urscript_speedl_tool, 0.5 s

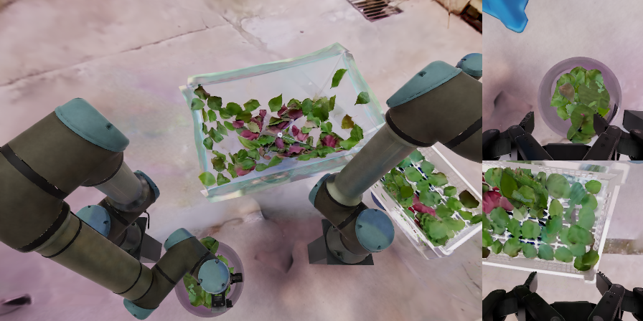R 768 845 624, 22 97 8, -58 6 82, 87. L -53 991 34, 0 100 0, -100 0 -7, 85. Camera 1363, 1 89 45, 100 -2 0

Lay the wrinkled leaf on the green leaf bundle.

speedl(in_tool([-0.065, 0.172, -0.196, -0.10, -0.37, -0.20]), a=5) # right
rq_move(1) # right
speedl(in_tool([0.000, 0.000, 0.000, 0.00, 0.00, 0.00]), a=5) # left
rq_move(7) # left
